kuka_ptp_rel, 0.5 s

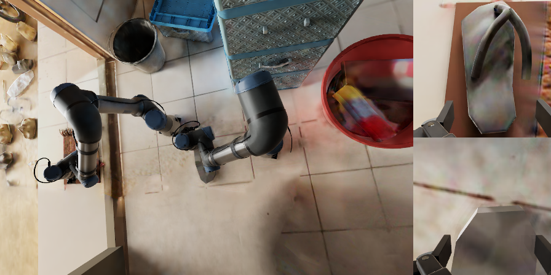R joints 30 -95 -132 -42 90 87, -90 86 0, 0 0 -100, 54 -84 0, 88. L joints 60 -106 -108 -32 71 36, -442 834 135, -17 47 -86, 94 34 0, 88. Camera -92 -235 1123, 5 24 -97, 22 -95 -23

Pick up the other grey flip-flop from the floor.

R: PTP_REL {A1 0.05, A2 -0.64, A3 -0.25, A4 0.88, A5 0.00, A6 0.05}
